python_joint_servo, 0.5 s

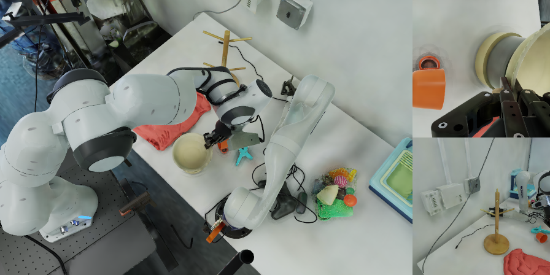R joints -18 37 7 -96 -4 102 -89, 515 -111 110, -52 10 -85, -84 16 53, 7. Camera 296 -400 1093, 22 30 -93, 81 -58 0
arm.servo_j([-0.316, 0.648, 0.126, -1.680, -0.063, 1.780, -1.556])
arm.gripper.move(0.007)

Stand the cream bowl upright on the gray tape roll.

arm.servo_j([-0.316, 0.638, 0.127, -1.686, -0.062, 1.767, -1.554])
arm.gripper.move(0.000)
